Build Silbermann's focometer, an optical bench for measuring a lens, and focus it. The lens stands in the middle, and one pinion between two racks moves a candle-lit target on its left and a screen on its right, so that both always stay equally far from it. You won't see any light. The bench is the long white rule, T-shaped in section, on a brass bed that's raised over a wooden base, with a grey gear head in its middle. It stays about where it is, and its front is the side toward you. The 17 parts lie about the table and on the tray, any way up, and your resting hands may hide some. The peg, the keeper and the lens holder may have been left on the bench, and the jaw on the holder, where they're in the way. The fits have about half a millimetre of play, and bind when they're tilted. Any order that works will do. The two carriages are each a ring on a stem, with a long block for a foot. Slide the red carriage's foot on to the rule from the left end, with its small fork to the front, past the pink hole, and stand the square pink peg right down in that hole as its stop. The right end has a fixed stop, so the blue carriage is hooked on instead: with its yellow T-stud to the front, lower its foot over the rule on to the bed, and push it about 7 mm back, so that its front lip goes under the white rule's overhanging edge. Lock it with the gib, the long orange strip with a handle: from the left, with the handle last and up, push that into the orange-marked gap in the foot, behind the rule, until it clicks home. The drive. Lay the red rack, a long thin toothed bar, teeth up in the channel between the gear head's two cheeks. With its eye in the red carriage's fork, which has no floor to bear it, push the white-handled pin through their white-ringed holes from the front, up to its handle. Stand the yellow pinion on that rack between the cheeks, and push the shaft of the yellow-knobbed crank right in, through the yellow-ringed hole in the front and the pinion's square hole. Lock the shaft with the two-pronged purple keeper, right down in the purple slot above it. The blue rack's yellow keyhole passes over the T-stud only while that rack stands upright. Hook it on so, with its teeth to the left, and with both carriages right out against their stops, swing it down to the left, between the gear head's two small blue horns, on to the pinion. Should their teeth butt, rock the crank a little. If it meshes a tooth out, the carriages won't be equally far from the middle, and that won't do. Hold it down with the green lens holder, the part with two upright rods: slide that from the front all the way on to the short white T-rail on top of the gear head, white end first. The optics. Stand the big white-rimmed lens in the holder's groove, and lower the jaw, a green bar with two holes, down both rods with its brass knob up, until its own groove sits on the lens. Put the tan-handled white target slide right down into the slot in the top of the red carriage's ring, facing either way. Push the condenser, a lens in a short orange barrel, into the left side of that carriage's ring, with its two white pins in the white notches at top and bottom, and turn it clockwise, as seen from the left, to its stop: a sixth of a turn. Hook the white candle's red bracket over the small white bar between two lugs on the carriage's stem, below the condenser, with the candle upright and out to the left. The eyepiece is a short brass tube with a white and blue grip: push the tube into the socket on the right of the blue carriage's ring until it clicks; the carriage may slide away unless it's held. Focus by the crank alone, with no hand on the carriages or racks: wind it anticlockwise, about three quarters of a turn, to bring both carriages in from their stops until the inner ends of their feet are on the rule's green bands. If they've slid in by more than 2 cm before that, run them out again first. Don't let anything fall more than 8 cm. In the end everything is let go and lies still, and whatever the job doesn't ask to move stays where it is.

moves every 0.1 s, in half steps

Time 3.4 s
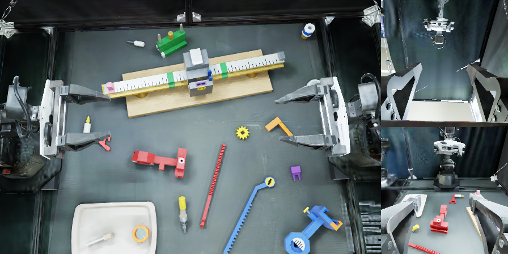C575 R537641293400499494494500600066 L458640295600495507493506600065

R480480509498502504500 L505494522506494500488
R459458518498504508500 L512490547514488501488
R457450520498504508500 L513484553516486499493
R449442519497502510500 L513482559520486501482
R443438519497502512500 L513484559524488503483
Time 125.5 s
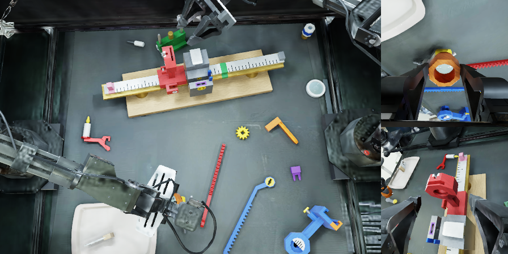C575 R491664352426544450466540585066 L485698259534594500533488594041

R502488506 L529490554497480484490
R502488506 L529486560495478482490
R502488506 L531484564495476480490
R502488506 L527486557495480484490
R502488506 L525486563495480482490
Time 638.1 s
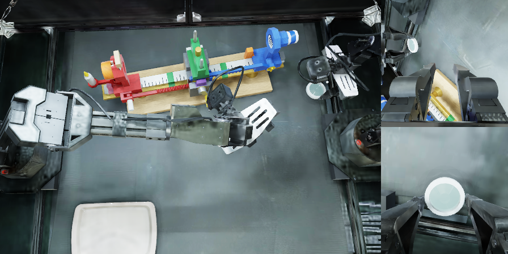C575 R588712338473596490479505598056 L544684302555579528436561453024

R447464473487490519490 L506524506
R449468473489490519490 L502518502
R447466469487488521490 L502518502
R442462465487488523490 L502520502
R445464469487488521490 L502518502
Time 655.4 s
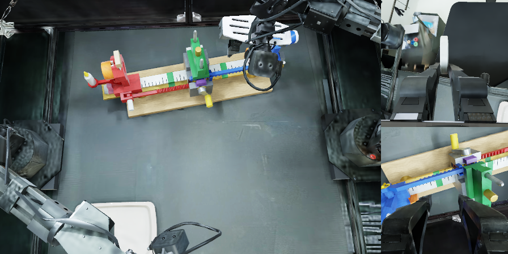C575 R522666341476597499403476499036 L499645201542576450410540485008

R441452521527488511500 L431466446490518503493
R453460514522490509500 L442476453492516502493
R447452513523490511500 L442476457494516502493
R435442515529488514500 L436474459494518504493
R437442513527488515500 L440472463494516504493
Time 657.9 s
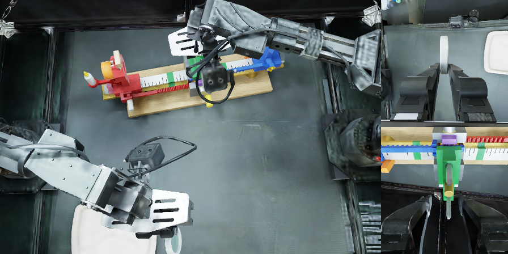C575 R503665345496596527402502480036 L488650243535590476406535496008

R488480499502498506500 L488530577518494509493
R488480499504498506500 L493524558512494507493
R488482499504498506500 L491522558512494509493
R488480499502498508500 L485524563513496511493
R488482499502498506500 L480528579515494511493
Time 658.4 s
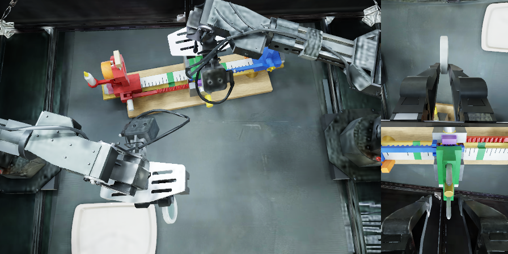C575 R502665345497596527402502480036 L485653258532594487405531495008

R488480499502498508500 L487522559512494509493
R488480499502498508500 L483522557511494511493
R488480501504498508500 L475526561513496513493
R490482501504498506500 L470528575515494513493
R490480501504498506500 L479522557511494511493
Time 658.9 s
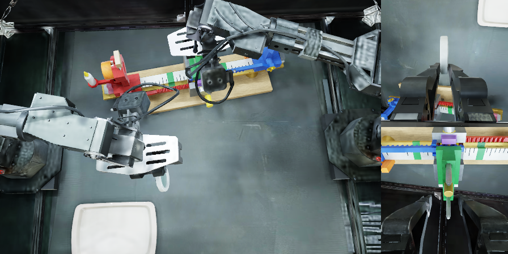C575 R502665345496596527402502480036 L481656272527596497404527493008

R490480501502498506500 L477522555509496512493
R488480499502498508500 L471524561511496515493
R488482499502498508500 L464526572513492515493
R490482499502498508500 L473522555511494513493
R490482499502498506500 L469522553509494514493
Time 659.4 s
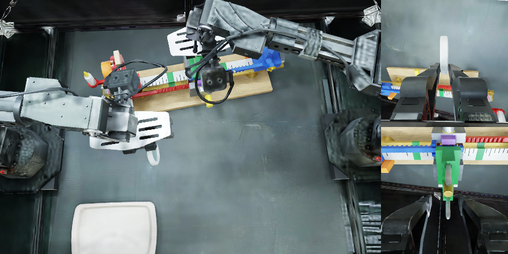C575 R502665345496596527402502480036 L475658285521598506403521491008

R492482500502498506500 L463524558511494517493
R490482499502498506500 L454524570513492517493
R492482502502498506500 L467522550509494514493
R490482501504498506500 L464520548509494514493
R490482501504498506500 L455522554509494516493
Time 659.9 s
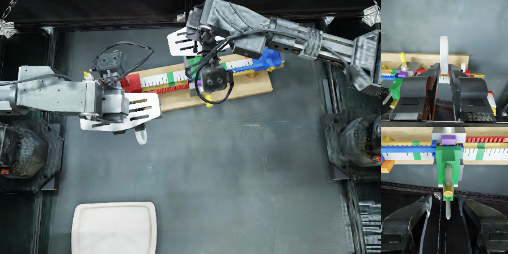C575 R502665345496596527402502480036 L467661297512598515402514487008

R490480501504498506500 L449522561511492519493
R490482501502498506500 L462520548509494516493
R490480499502498508500 L464518540507496514493
R488482499502498508500 L466518534505496514493
R490482499502498506500 L466516534505496514493
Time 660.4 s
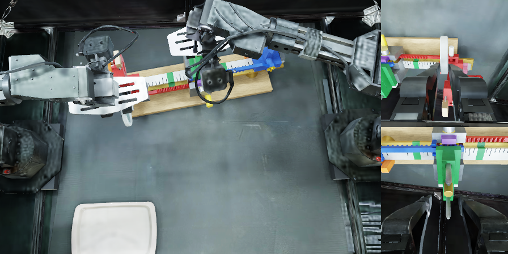C575 R502665345496596527402502480036 L459662308504598521402508483008

R492482500502498506500 L471516529505496514493
R490480499502498508500 L477516521503496512493
R490480499502498508500 L481516517503498510493
R490482499502498506500 L483516513501498510493
R492482502504498506500 L485514513501498510493
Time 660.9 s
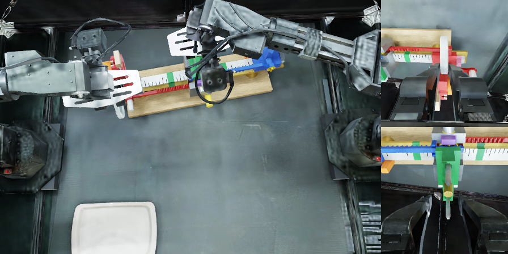C575 R502665345496596527402502480036 L454663312500597524402504481008

R490480501504498506500 L485514513501498510493
R490482499502498506500 L485514513501500510493
R490482499502498506500 L485514511501498510493
R490482499502498506500 L492514508500498508493
R490482501502498508500 L496512504500500506493
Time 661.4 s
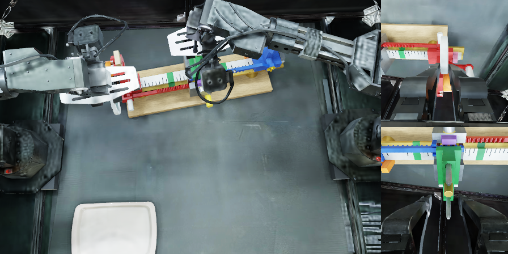C575 R502665345497596527402502480036 L452663314497597525402502480008

R490480499502498508500 L498512502500500506493
R490482501504498506500 L498512502500500506493
R492482502504498506500 L498512500500500506493
R490482499502498506500 L498514500500500506493
R490480501502498506500 L498512500500500506493
R490480499502498506500 L500512500500500506493
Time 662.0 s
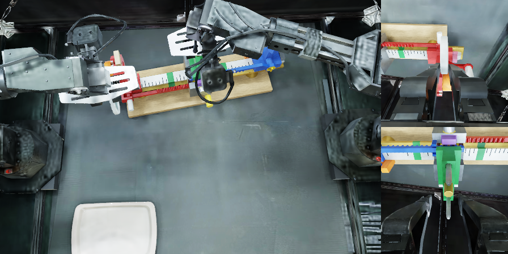C575 R502665345497596527402502480036 L452663314497597525402502480008

R490482501502498508500 L500512500500500506493
R490480501504498508500 L500512502
R490480501504498508500 L500514500500500506493
R492480500502498506500 L500512500500500506493
R492482500502498506500 L500514500500500506493
R492482500502498506500 L500514500500500506493
R492480502502498506500 L500514500500500506493
R492480500502498506500 L500512500500500506493
R490480499504498506500 L500514500500500506493
R490482501504498506500 L500514500500500506493
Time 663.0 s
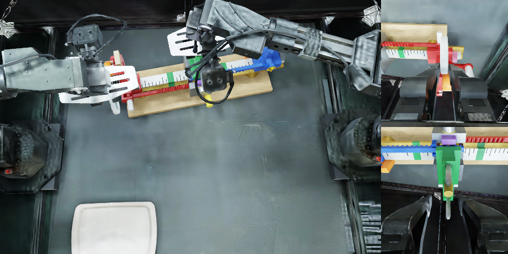C575 R502665345497596527402502480036 L452663314497597526402502480008

R490480501502498508500 L500514500500500506493
R490482499502498508500 L500512500500500506493
R490480501502498508500 L500514500500500506493
R492480502502498506500 L500514500500500506493
R492480502502498506500 L500514500500500506493
R492480502504498506500 L500514500500500506493
R492480502504498506500 L500514500500500506493
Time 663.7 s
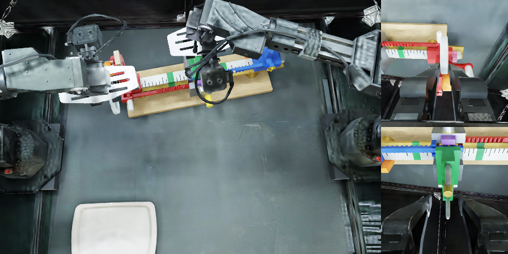C575 R502665345496596527402502480036 L452664314497597526402502480008

R490480501504498506500 L500512498498500506493
R490480499502498506500 L500508500
R490480499502498506500 L500506500
R490480501502498508500 L500504500
R490482501502498508500
R490480501502498508500
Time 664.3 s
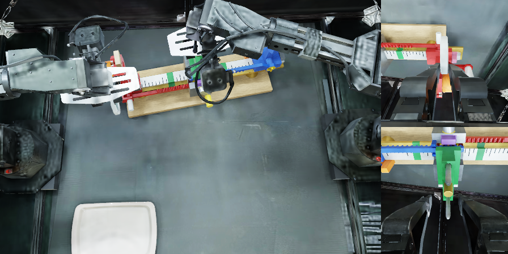C575 R502665344496596527402502480036 L452664314496597525402501480008

R492482502502498506500
R492480502504498506500 L500504500
R492480502504498506500
R490480501504498506500
R490480501502498508500
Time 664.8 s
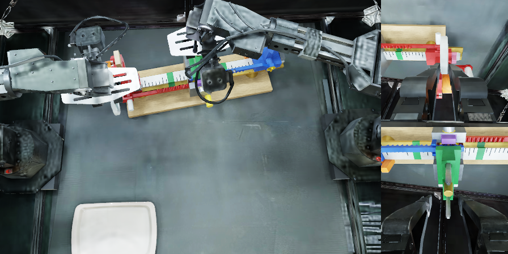C575 R502665345496596527402502480036 L452665314495597525402500480008

R490482499502498506500
R492482502502498506500
R492482502504498506500
R490482501502498508500
R490482507503498510500
R491486512503500510500
R493490512503500510500
R493492510504500508500
R493494512504500506500
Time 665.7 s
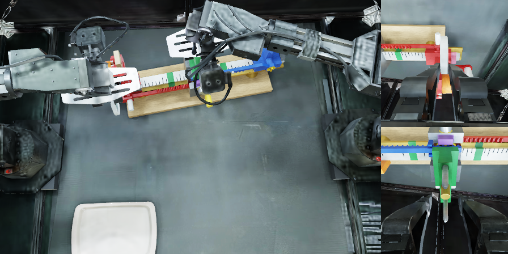C575 R501667345495596528402500479036 L452665314495597525402500480008

R493494514502500506500
R491496512502500506500
R493502512
R493506512
R492502510
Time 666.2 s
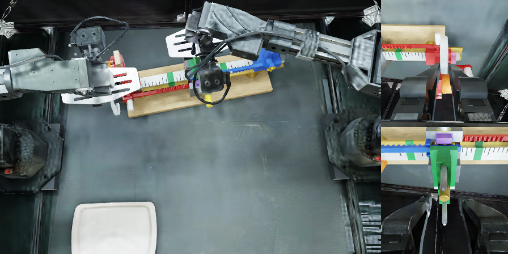C575 R500669346494596528402500479036 L452665314495597525402499480008

R493502512
R493502512502500506500
R495500512502500506500
R493500510502500506500
R493498510
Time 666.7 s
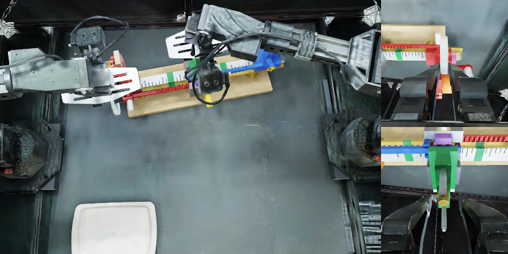C575 R500671347493596528402499479036 L452665314495597525402500480008

R494498508
R494496508
R494492508
R496490506
R496488506
R494488506
R494488506
R494488506
R496488506
R496488506
R496488506
R496488506
R496488506
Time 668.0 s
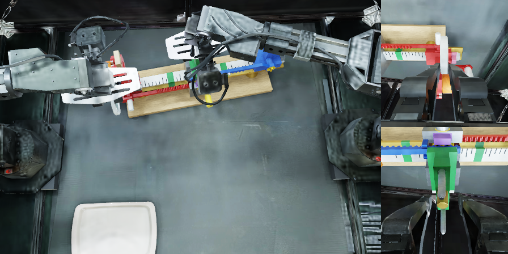C575 R500672347493596528402499479036 L452665314495597525402500480008

R496488506
R496488504
R496488500
R496490500
R496490500
R496490500
R496490500
R496490500
R496490500
R498492500
R498492500
R498492500
R498492500
R498492500
R498492500
R498492500
R502490500
R506492500
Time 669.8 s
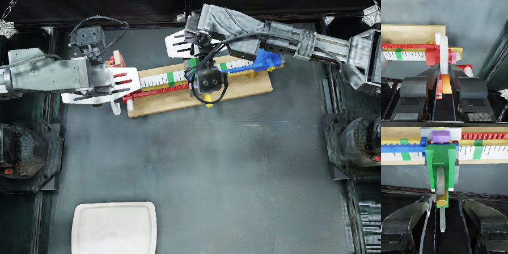C575 R499672348492596528402498479036 L452665314495597525402500480008

R504496500
R502504498
R504506498
R504506498
R506506498
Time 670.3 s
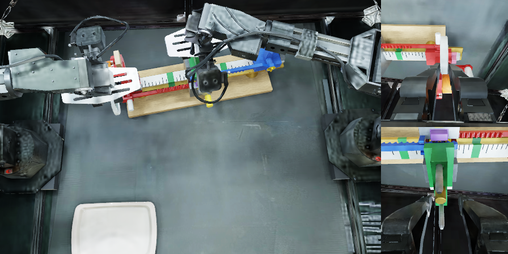C575 R499671348491595529402497479036 L452665314495597525402500480008

R506504498
R506504498
R506504498
R506504498
R504502498
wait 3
R500500500500500498465
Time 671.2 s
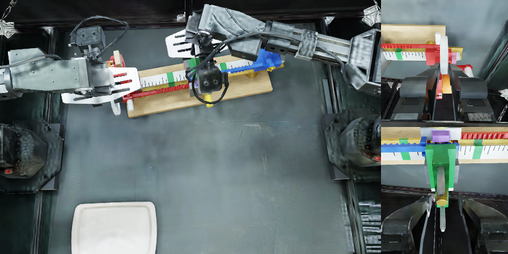C575 R499672348491595528402497479029 L452665314495597525402500480008

R502500500500500498465
R500500498500500500479
R496498500500500502486
R494500498500498502486
R494500498500498502486
R496500498
R496500498
R494498496
R494500498
R494500498
R496500498
R496500498
R494500496
R496500498
R494500496
R494500498
R496500498
R496500498
R494500498
R496500498
R494500496
R494500496
R494500498
R496500498
R496500498
R494500496
R496500498
R494500496
R496500498
R496500498
R496494498
R494486498
R496486500
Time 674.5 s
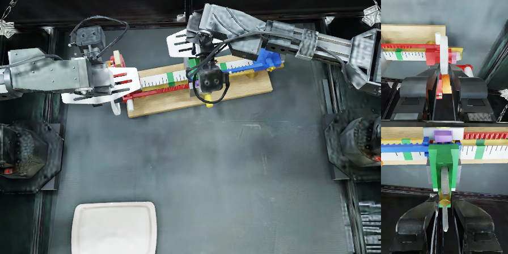C575 R500672348492596528402498480015 L452665314495597525402500480008

R496478500
R496478500
R496476502
R496478502
R498476500
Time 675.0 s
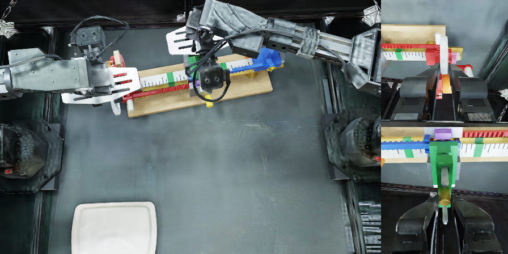C575 R500669348492596528402498480015 L452665314495597525402500480008

R498480502
R496478500
R496474502
R496476500
R498478502
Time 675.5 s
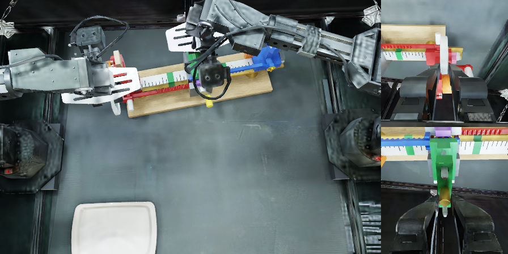C575 R500666348492596528402498480015 L452665314495597525402500480008

R498478502
R498478502
R496476500
R496476500
R498478500
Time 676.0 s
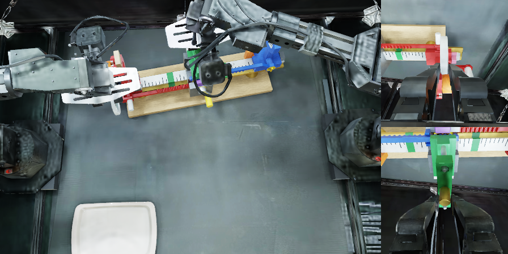C575 R500662348492596528402498480015 L452665314495597525402500480008

R498480502
R498480502
R498480502
R496480500
R498480500
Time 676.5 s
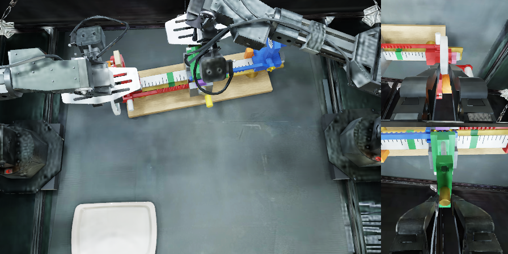C575 R500658348491595528402497480015 L452665314495597525402500480008

R498484502
R496486500
R496486502
R496490500
R496492500
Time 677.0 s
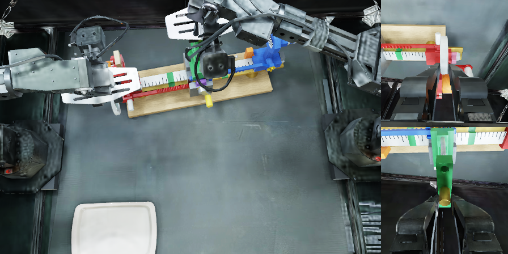C575 R500654348490595529402496480015 L452665314495597525402500480008

R498492502
R496498500
R496500502
R496504500
R496506502
